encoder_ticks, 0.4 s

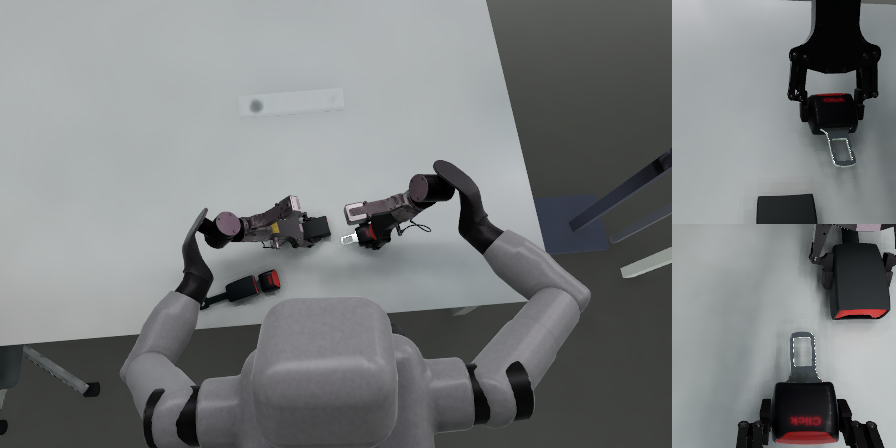R joints 41 44 -58 -90 4 20 69, 380 -106 48, -9 50 -86, 99 17 0, 53. L joints -19 29 35 -82 -4 15 -57, 411 36 19, 14 -78 -61, -99 -17 0, 49. Camera 25 -13 1211, 32 -1 -95, -8 -100 -1
2516,2550,1384,1029,2091,2278,2828,53,1833,2382,2450,1115,2008,2223,1404,49

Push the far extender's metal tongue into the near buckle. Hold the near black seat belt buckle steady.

2615,2451,1301,1232,2115,2199,2818,40,1833,2382,2450,1115,2008,2223,1404,36
